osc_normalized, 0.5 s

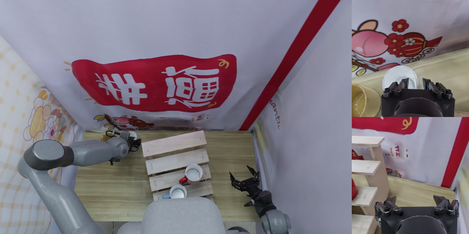R 302 -329 215, 79 22 -57, 27 -96 1, 89. L 530 171 80, 48 -17 -86, -34 -94 0, 36. Camera 62 -28 1397, 41 -2 -91, -5 -100 -1

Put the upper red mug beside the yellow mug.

[0.000, 0.000, 0.000, 0.000, 0.000, 0.000, -1.00, -0.036, -0.004, 0.167, -0.001, -0.003, -0.002, 0.19]
